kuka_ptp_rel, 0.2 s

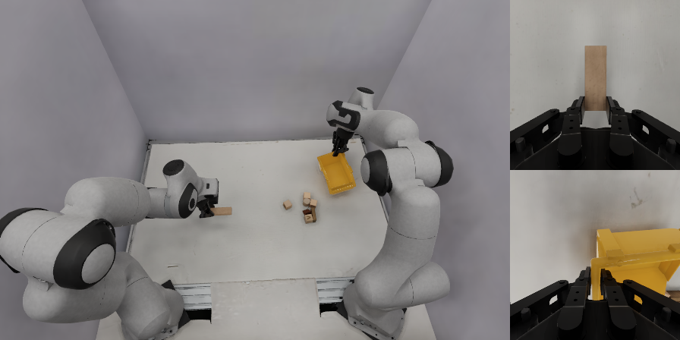R joints -44 34 -8 -96 14 118 28, 633 -363 114, -17 15 -97, -98 -13 15, 11. L joints 10 -14 27 -164 -14 156 36, 344 204 131, 2 -23 -97, -100 0 -2, 28. Camera -151 49 1168, 55 -2 -84, -3 -100 1

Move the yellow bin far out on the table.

R: PTP_REL {A1 -3.98, A2 3.48, A3 2.21, A4 4.85, A5 3.78, A6 -4.44, A7 -3.75}
R: GRIP(0.0)
L: GRIP(0.1)
